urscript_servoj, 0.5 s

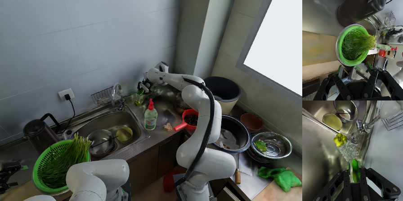R joints -22 69 52 -68 -14 125 -139, 751 4 92, -2 59 -81, 50 71 50, 30. L joints -1 -51 83 -128 18 97 22, 84 620 245, 40 -45 -80, 53 -59 61, 88. Camera -316 56 1079, 70 -10 -71, -14 -99 0
servoj([-0.3922, 1.2033, 0.9052, -1.1802, -0.2418, 2.1792, -2.4241]) # right
rq_move(167) # right
servoj([-0.0232, -0.8915, 1.4420, -2.2358, 0.3090, 1.6974, 0.3823]) # left
rq_move(0) # left

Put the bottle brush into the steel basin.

servoj([-0.3925, 1.1985, 0.9059, -1.1841, -0.2366, 2.1772, -2.4212]) # right
rq_move(255) # right
